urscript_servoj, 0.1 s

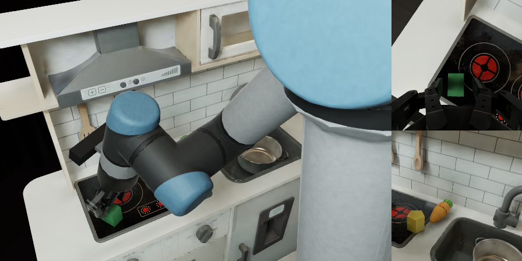R joints -164 -81 138 -167 -85 -13, 398 278 58, 31 17 -94, 50 -87 0, 47. Camera -113 355 641, 68 -37 -63, -48 -88 0
servoj([-2.8554, -1.4071, 2.4052, -2.9160, -1.4887, -0.2222])
rq_move(115)

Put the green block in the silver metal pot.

servoj([-2.8466, -1.3650, 2.4078, -2.9543, -1.4997, -0.2056])
rq_move(235)
